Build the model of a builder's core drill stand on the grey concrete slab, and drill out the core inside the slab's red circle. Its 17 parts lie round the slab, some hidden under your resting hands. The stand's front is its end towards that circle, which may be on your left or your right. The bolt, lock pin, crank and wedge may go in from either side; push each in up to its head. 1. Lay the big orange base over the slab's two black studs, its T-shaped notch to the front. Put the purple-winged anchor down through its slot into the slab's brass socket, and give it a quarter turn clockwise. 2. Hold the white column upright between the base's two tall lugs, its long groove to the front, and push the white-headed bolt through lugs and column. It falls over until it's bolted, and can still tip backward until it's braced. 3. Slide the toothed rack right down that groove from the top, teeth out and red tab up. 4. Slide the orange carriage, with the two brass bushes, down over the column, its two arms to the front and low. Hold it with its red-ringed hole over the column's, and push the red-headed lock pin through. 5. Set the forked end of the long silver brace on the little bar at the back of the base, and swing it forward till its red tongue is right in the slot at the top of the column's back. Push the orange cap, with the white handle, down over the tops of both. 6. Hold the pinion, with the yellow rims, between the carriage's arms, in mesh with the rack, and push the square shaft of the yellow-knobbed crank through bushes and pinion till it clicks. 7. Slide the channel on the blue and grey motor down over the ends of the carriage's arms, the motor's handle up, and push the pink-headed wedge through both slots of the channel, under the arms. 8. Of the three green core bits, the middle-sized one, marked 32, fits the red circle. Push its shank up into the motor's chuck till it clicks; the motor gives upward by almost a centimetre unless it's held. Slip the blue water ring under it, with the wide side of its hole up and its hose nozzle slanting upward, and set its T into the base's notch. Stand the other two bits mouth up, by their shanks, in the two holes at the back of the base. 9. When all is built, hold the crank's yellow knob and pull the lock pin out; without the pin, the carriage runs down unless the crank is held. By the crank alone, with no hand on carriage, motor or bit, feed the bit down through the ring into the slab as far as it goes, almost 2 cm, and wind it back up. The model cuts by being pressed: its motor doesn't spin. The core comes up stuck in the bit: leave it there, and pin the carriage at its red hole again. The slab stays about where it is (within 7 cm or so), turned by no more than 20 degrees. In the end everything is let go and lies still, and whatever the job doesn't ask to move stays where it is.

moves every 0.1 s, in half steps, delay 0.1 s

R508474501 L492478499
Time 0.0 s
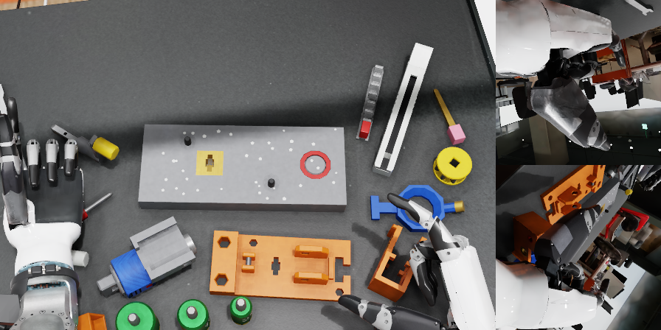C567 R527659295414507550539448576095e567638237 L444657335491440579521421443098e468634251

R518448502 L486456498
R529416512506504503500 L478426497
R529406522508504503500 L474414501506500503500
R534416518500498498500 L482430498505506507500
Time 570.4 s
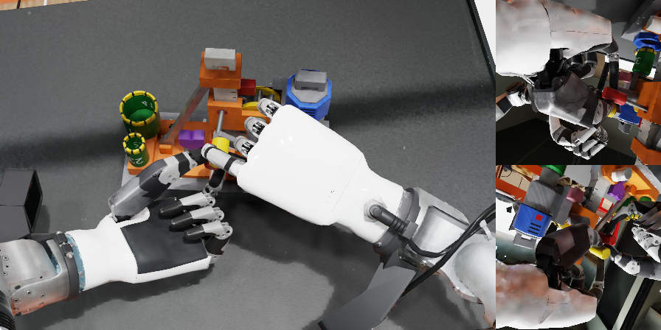C567 R494652315434553553439421503015e567629260 L497653318569464563453412501014e457622258

R497512494
R497512494
R497512494
R497512494
R497512494
R497512494
R497512496 L498498504496500498492
R498512498 L499498506495498495492
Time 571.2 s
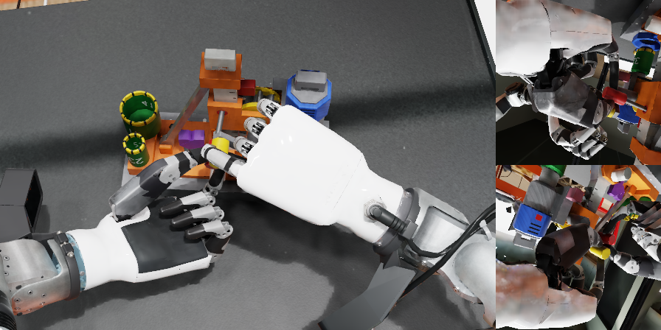C567 R494652315434553553439421503015e567629260 L497653318568464564452412502014e457622259

R500512498 L499498508494498497492
R500512500 L501498510496498501492
R502510500 L502498512497498506492
R502512500 L504498515499496508492
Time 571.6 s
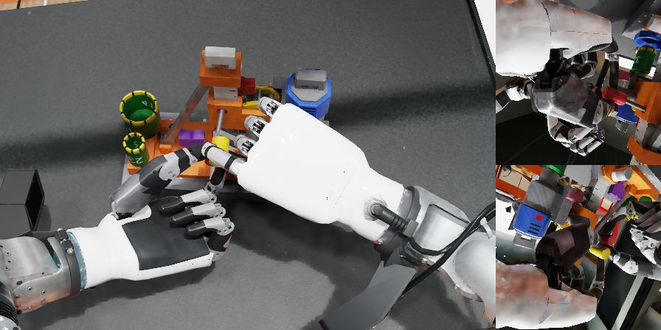C567 R494652315433552553440420502015e567629260 L497652319567465565451413504014e458620260

R504510501 L504496517499496510492
R504510499 L503494521500494512492
R506510499 L505492523503492510492e503546464
R506508499 L503490527503490510492e508548465
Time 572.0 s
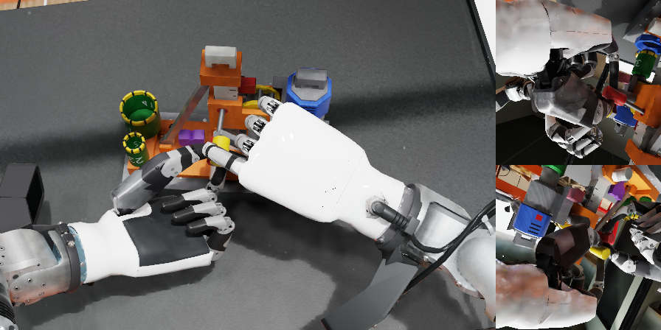C567 R494652315433553552439421502015e567629260 L498653319569470566454412507014e458622259

R504510499 L498488530503488510492e511534477
R504510499 L502488533503490508492
R504510499 L502488533503490504492
R502510498 L498490532503490504492
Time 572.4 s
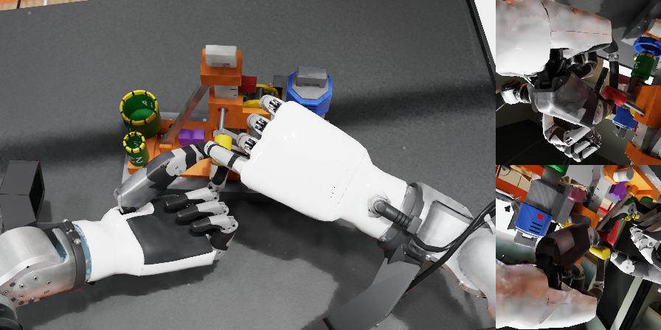C567 R494652316433553553439421502015e567628261 L498653319570473567458410508014e459627255

R502512496 L498492530504490502492
R502510496 L498492530504490501492
R502510496 L498492528504490501492
R502510496 L498492528504490502492
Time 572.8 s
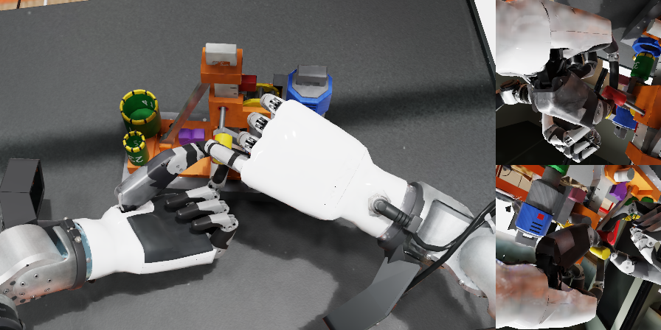C567 R494652316434553553439421502015e567628261 L498653319569473567457410508014e459627255

R502510496 L496492528504490502492
R502510496 L496492528504490502492
R502510496 L496492528504490501492
R501512496 L496492528504490501492
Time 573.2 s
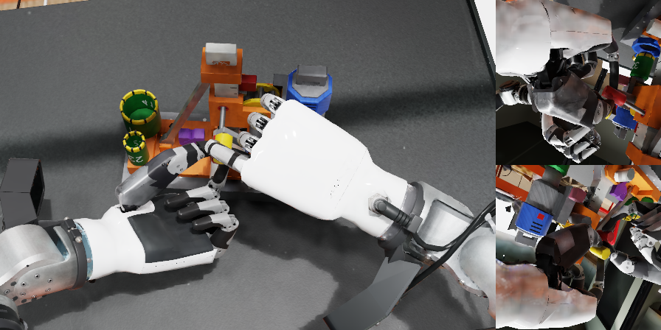C567 R494652316434553553439421502015e567628261 L499653319570473567458409508014e459627255

R502510496 L496492528504490501492
R502510496 L496492528504490501492
R501510496 L496492528504490501492
R500512498 L495492520500494498492
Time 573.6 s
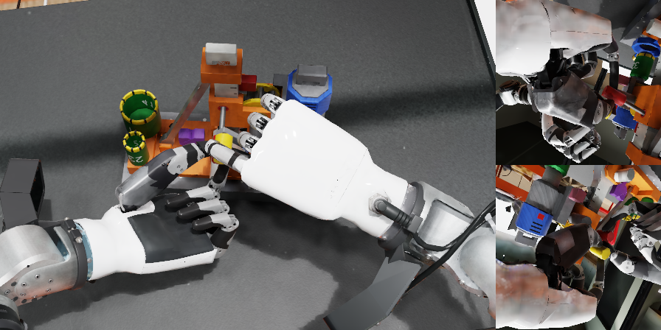C567 R494652316434553553439421502015e567628261 L499653319570473567458409507014e459627255

R500514498 L494494513499498496492
R500514498 L497494512499500496492
R500512498 L497496508498502498492
R500512500 L496496503498502498492
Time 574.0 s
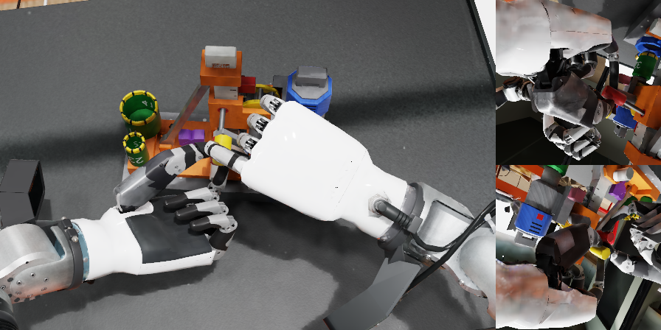C567 R494652316433553552439420502015e567628261 L498653319570473566455411510014e458624257

R500512500 L496496501498504498492
R500514500 L496498498
R500514500 L495498495498506498492
R502512500 L494498497
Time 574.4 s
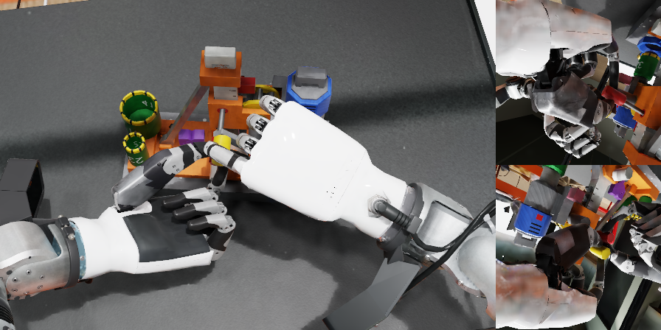C567 R494652315432552552440420502015e567629261 L498653319570473566454412512014e457621260

R502512500 L496498498
R502512500 L496498498
R504512502 L496498499
R504510502
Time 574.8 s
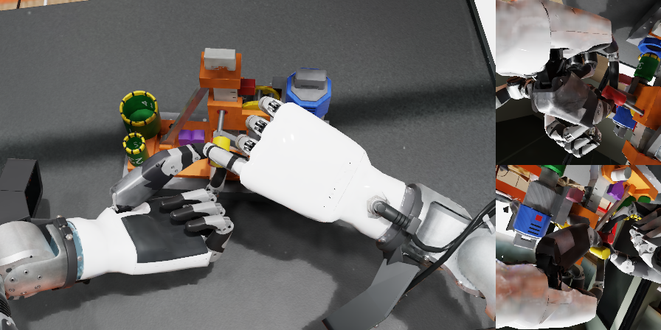C567 R494652315432552551440420502015e567629261 L498653318571474566455412513014e457619261

R504510502
R503510504
R503510504 L498496502
R503510504
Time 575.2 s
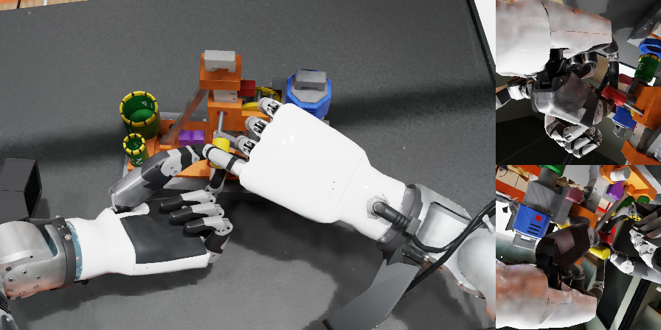C567 R494652315432553551440420502015e567629261 L498653318571474566455412513014e457618261

R503510504
R505510505
R503510504
R505510505
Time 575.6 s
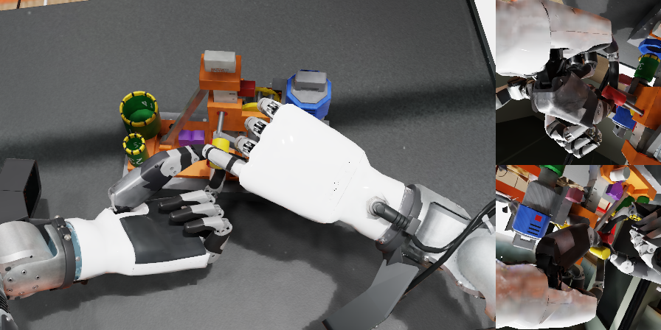C567 R494652315432553551440420502015e567629261 L497653318571474566455411513014e457618262

R505510505 L500496502500498500492
R505510505 L500496502498498502492
R505508505 L499494504
R505508505 L499494506498496502492
R505508505 L501494508
R507510505501502494490 L501492510498494502492
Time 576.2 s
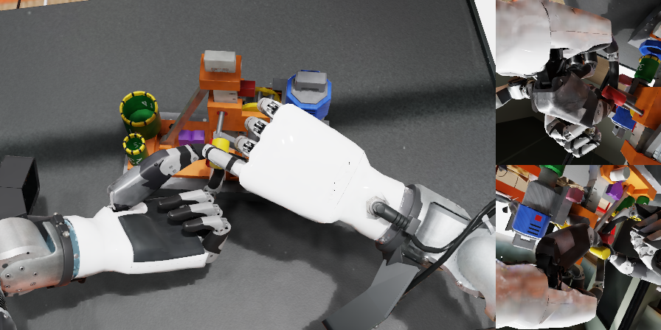C567 R494652315432553551440420502015e567629261 L497653318572476566456411515014e457617262

R509510505501502494490 L501494510500496500492
R507510505 L501496510
R508510503 L501496510
R508510503 L501496510
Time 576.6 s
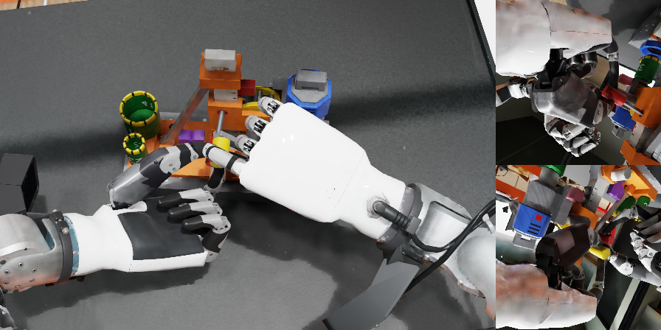C567 R494652315432553551440420502015e567628261 L497653318572477566457411516014e457617262

R508510503 L501496510
R508512503 L501496508
R508510503 L501496508
R508510503 L501496506
R506510503 L501496506
R506510503 L501496504
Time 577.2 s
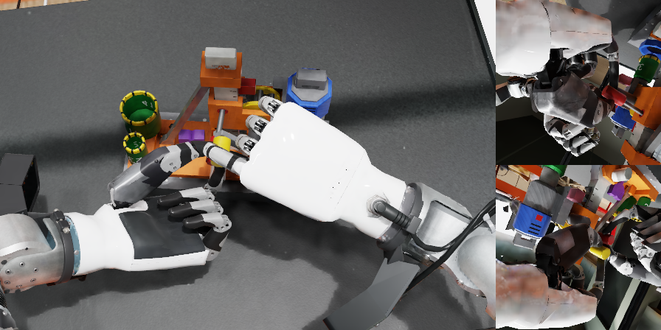C567 R494652315433553552439420502015e567628261 L497653319571477566456411516014e457617262

R506512503 L499496504
R506510501 L499496504
R504510501 L499498504
R504508501 L500498502
R506510503 L499498504
R506510501 L500498502
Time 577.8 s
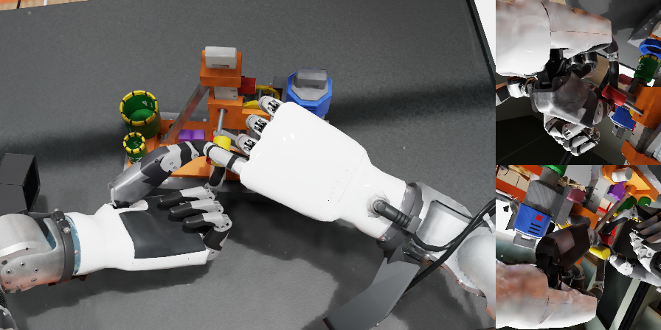C567 R494652315433553552439421502015e567628261 L497653319571476566456412516014e457617262

R506510501 L500498502
R506510501 L499496504
R506510501
R506510503
R504512502 L500498502506500499492
R502512502 L500500500510502499492
R500512500 L498500500514502500492
R498512500 L498500500512504500492
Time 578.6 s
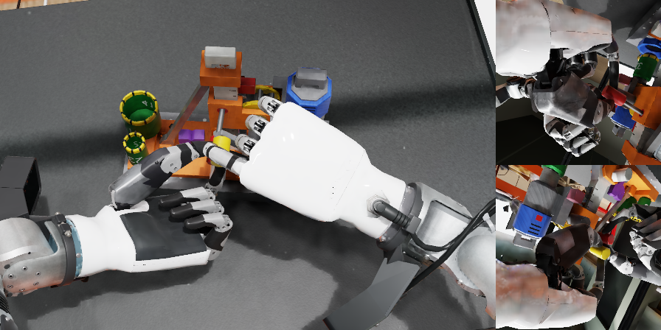C567 R494652315433553552439421502015e567628261 L497653319570473566456411512014e457618261

R496512501 L498500500508502499492
R494512501 L498498502506502499492
R494512501 L498496504
R494512501 L499494506
